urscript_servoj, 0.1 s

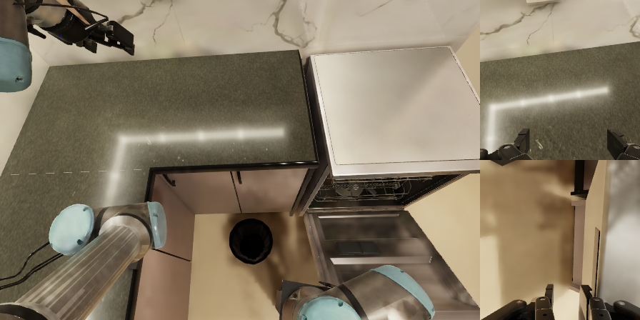R joints -60 -1 106 -148 -65 -76, -7 -637 422, 78 9 -62, 59 22 77, 34. L joints -75 -55 -112 -77 84 -168, 383 302 1280, 45 10 -89, 19 -98 -1, 88. Camera 33 -155 1662, 40 21 -89, 33 -94 -7
servoj([-1.0401, -0.0190, 1.8427, -2.5886, -1.1265, -1.3226]) # right
rq_move(156) # right
servoj([-1.3172, -0.9622, -1.9470, -1.3356, 1.4719, -2.9253]) # left
rq_move(0) # left

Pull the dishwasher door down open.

servoj([-1.0506, 0.0260, 1.7756, -2.5618, -1.1320, -1.3292]) # right
